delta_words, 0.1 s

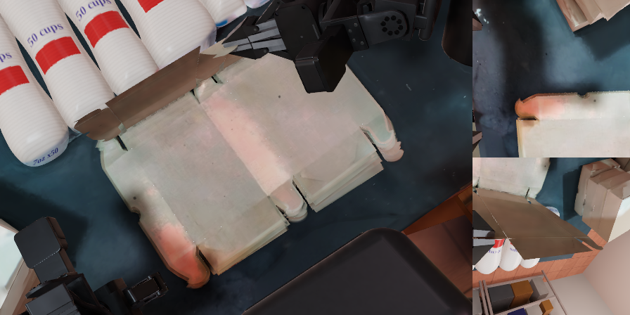R 2 783 312, -84 54 2, -40 -64 65, 2. L -145 904 -14, 15 98 9, 84 -17 52, 97. Camera 1074, 0 98 20, 100 0 0

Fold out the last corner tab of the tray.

R right 4 down 4 near 5 tipaway 8 ccw 1 tipleft 5 close 1 L right 0 close 1
